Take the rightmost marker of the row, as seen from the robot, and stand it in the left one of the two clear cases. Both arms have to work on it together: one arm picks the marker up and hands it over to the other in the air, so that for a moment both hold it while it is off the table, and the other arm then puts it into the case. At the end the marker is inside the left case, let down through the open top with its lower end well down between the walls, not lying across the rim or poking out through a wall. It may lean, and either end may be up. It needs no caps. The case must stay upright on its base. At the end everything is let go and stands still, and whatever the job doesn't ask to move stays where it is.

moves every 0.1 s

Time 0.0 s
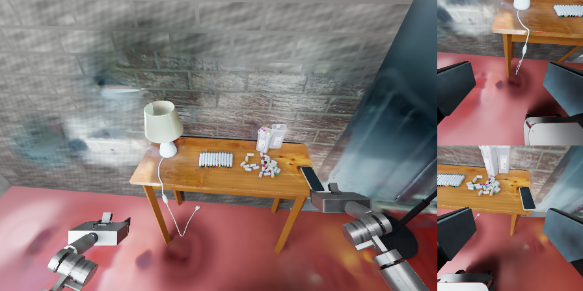C542 R600668371500564577600499500082e605635253 L402688352500569573600501499083e397638236 E500541

R494498495500498500500 L508501496498499499500
R489497489500497500500 L517501491497498499500
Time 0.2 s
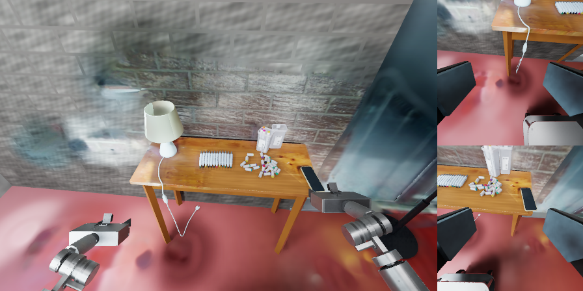C542 R598667370499564577600499502082e605635252 L404689351499570571600501500083e400638236 E500541

R477495480501493500492 L534503483494496498488
R467493472501490500492e522499478 L547505476490493496488
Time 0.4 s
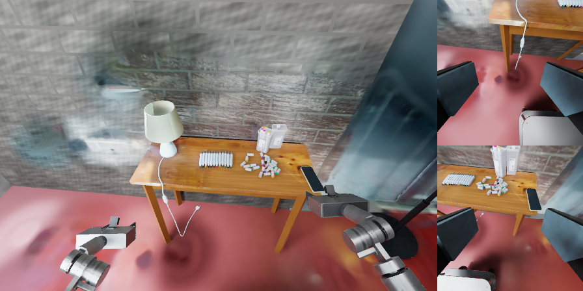C542 R591665366493563578600500509077e606635249 L412690346497575567600500504074e408638235 E500541

R462492467501489500490e527497477 L554505473489493495486
R460491465502487499492 L556505473489493495490e533497499
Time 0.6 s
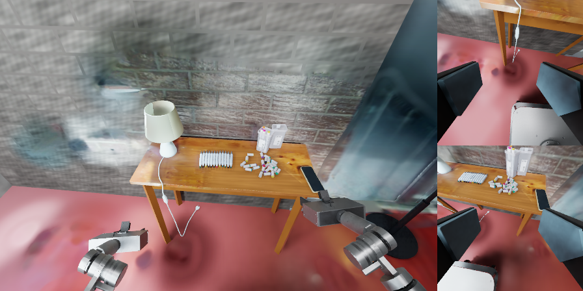C542 R582663359486562577598500517070e611635244 L423691341496580560599497510065e418638234 E500541

R459492465502488500490 L555506472489492495487e526496502
R459492465501488500492 L555504473490493496489
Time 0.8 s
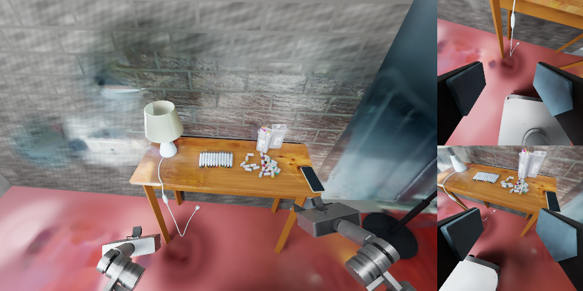C542 R573661351479561577596501527064e612635239 L434693334495585552599496517056e424637235 E500541

R458490465501487500490e519495489 L556505472489493496486
R458490466502488500492e523493493 L556505473489493495489e515496512
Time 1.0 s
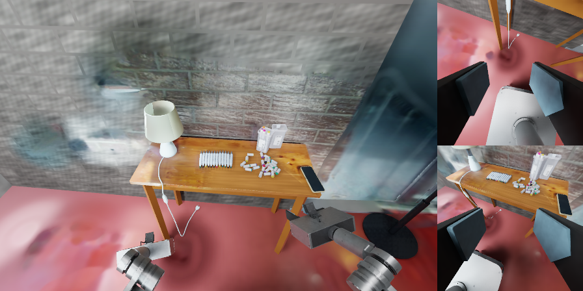C542 R563659344471560575593501536057e614635237 L447695328495590544597494523047e431635236 E500541

R460492465502488500490 L555505473489493496487e502500520
R459491465501488501492 L554505473489494497490
